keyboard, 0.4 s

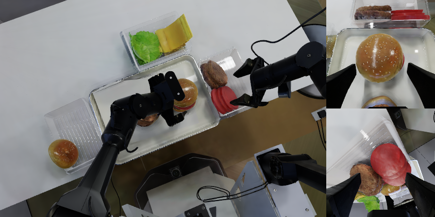R 218 675 181, -51 86 -7, -21 -20 -96, 89. L 33 695 156, 51 81 29, 42 7 -91, 99. Camera 756, 0 98 17, 100 0 0

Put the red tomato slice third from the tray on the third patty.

R> a2 f10 s3 k4 l3 x1 L> a29 r35 s15 e1 j4
